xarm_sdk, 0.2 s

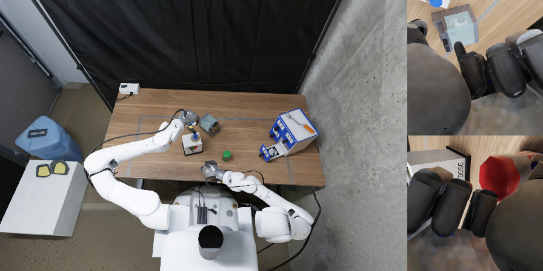R 363 -8 51, 62 -20 -76, -42 -90 -10, 59, tips -65 -131 229, -61 -202 229, -27 -140 130, -8 -146 122, 9 -152 116. L 531 98 251, -1 0 -100, 100 -8 -1, 42, tips -63 146 219, -63 199 219, -28 152 127, -8 157 118, 9 162 111. Camera -86 39 1314, 47 1 -88, 3 -100 1
right.set_servo_cartesian([362.7, -7.6, 51.3, -172.4, -39.7, -29.6])
right.set_gripper_position(524)
right.move_thumb(-65.0, -131.2, 229.3)
right.move_index(-61.0, -202.2, 228.7)
right.move_middle(-27.3, -139.8, 130.4)
right.move_ring(-7.8, -146.3, 121.7)
right.move_little(8.9, -151.5, 115.9)
left.set_servo_cartesian([531.1, 97.7, 251.3, -179.4, -0.1, 85.3])
left.set_gripper_position(374)
left.move_thumb(-62.9, 145.7, 219.0)
left.move_index(-63.4, 199.0, 219.3)
left.move_middle(-27.8, 151.7, 126.7)
left.move_ring(-8.4, 157.4, 117.7)
left.move_little(9.2, 162.1, 111.3)

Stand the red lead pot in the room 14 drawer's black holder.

right.set_servo_cartesian([361.4, -7.2, 43.2, -172.4, -39.5, -29.7])
right.set_gripper_position(547)
right.move_thumb(-65.1, -131.1, 229.4)
right.move_index(-60.9, -201.8, 228.7)
left.set_servo_cartesian([531.1, 97.7, 251.3, -179.5, -0.1, 85.3])
left.set_gripper_position(387)
left.move_thumb(-62.8, 146.2, 219.0)
left.move_index(-63.2, 198.7, 219.3)
